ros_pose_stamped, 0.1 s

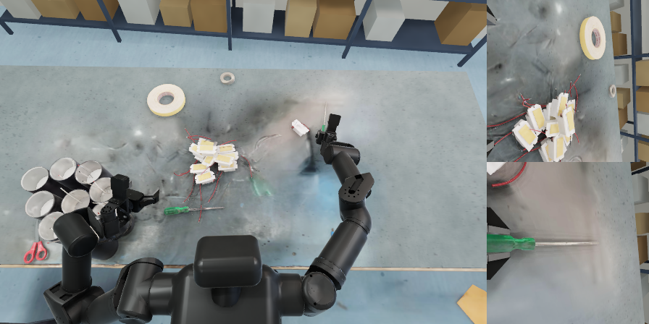R 706 -438 25, 72 -16 -67, -22 -98 0, 20. L 358 321 201, 77 -24 -58, -29 -96 2, 107. Camera 16 -32 1132, 43 -1 -90, 1 -100 1
right_pose: {position: {x: 0.7057, y: -0.4381, z: 0.0248}, orientation: {x: 0.909, y: -0.102, z: 0.402, w: 0.045}}
right_gripper: {position: 0.0199}
left_pose: {position: {x: 0.3584, y: 0.3207, z: 0.2008}, orientation: {x: 0.881, y: -0.123, z: 0.450, w: 0.076}}
left_gripper: {position: 0.1066}

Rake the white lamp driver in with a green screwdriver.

right_pose: {position: {x: 0.7055, y: -0.4365, z: 0.0196}, orientation: {x: 0.909, y: -0.103, z: 0.402, w: 0.045}}
right_gripper: {position: 0.0406}
